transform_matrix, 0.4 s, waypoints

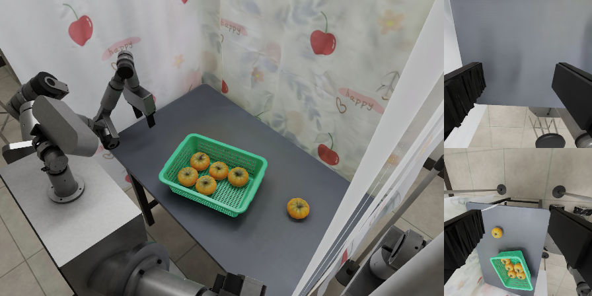R 282 -518 398, 28 0 -96, -96 -4 -28, 72. L 353 424 135, 4 -1 -100, 7 -100 2, 72. Camera -75 -477 1065, 45 47 -76, 72 -69 0
right matrix: 0.037 -0.960 0.278 0.282 -0.999 -0.039 -0.003 -0.518 0.014 -0.278 -0.961 0.398; gripper: 0.072
left matrix: 0.997 0.068 0.044 0.353 0.068 -0.998 -0.015 0.424 0.043 0.018 -0.999 0.135; gripper: 0.072

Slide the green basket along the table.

right matrix: 0.036 -0.959 0.280 0.282 -0.999 -0.038 -0.004 -0.518 0.014 -0.279 -0.960 0.398
left matrix: 0.951 0.298 0.080 0.353 0.307 -0.940 -0.146 0.262 0.032 0.164 -0.986 0.139
